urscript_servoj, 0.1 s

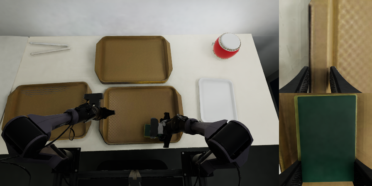R joints 32 96 -22 48 16 -94, 141 -138 21, 2 25 -97, 100 -4 1, 57. L joints -39 92 -30 20 18 -59, 220 165 38, 26 -8 -96, 7 -99 10, 27. Camera -12 -13 942, 36 -1 -93, 3 -100 2
servoj([0.5501, 1.6673, -0.3833, 0.8331, 0.2782, -1.6333]) # right
rq_move(111) # right
servoj([-0.6855, 1.6068, -0.5205, 0.3518, 0.3075, -1.0314]) # left
rq_move(186) # left

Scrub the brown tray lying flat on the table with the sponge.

servoj([0.7166, 1.7490, -0.5066, 0.7040, 0.2844, -1.3543]) # right
rq_move(215) # right
rq_move(255) # left
